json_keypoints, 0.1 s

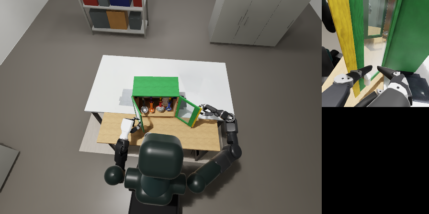R 500 -256 235, -12 92 -37, 98 16 9, 8, tips 20 77 203, 16 109 200, 3 69 135, -20 76 137, -43 84 138. L 385 150 221, 64 -71 -29, 64 29 71, 12, tips 7 94 183, 9 129 179, 20 97 133, 42 104 129, 65 111 125. Camera -82 -16 1277, 49 2 -87, 9 -100 2
{"right": {"points": [514.0, -366.4, 279.2, 486.2, -258.1, 233.3, 514.0, -253.6, 235.8], "thumb": [20.4, 77.1, 202.8], "index": [16.3, 108.9, 199.9], "middle": [3.4, 68.7, 134.7], "ring": [-20.2, 76.4, 136.8], "little": [-43.1, 84.4, 138.0]}, "left": {"points": [308.0, 235.6, 255.8, 395.2, 154.9, 232.6, 374.8, 145.7, 210.0], "thumb": [7.0, 93.6, 183.1], "index": [9.3, 129.0, 178.7], "middle": [19.6, 96.9, 132.6], "ring": [41.9, 103.8, 129.0], "little": [64.7, 110.8, 125.3]}}

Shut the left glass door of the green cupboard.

{"right": {"points": [500.0, -359.4, 273.8, 474.9, -250.9, 227.2, 501.2, -247.1, 229.4], "thumb": [20.5, 76.5, 202.9], "index": [16.3, 109.2, 200.0]}, "left": {"points": [316.7, 199.5, 255.8, 408.6, 123.9, 234.4, 390.5, 113.3, 214.1], "thumb": [7.0, 93.5, 183.1], "index": [9.3, 129.2, 178.7], "little": [64.6, 110.8, 125.3]}}
